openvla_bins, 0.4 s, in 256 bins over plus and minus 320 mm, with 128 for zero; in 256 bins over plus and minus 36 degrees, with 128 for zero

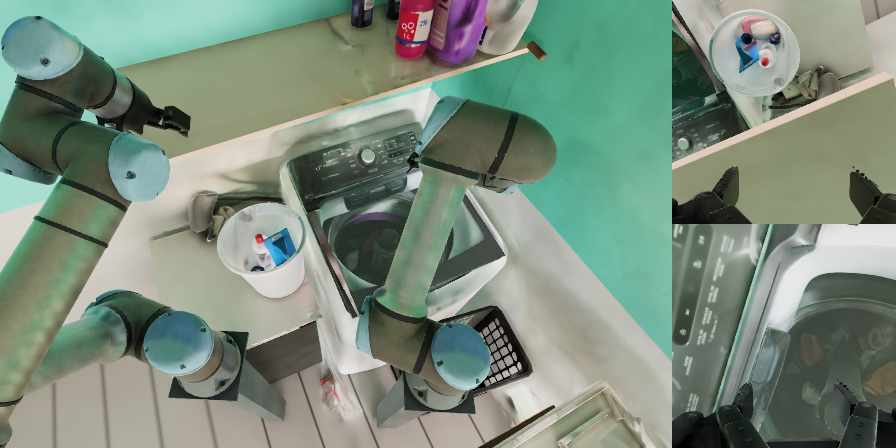R 291 -167 1346, -27 32 91, 66 74 -7, 68. L -350 -190 756, 3 7 100, -100 -5 3, 88. Camera 603, -1 -53 -85

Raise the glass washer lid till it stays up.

169 174 99 126 95 196 197 128 128 128 128 128 128 255
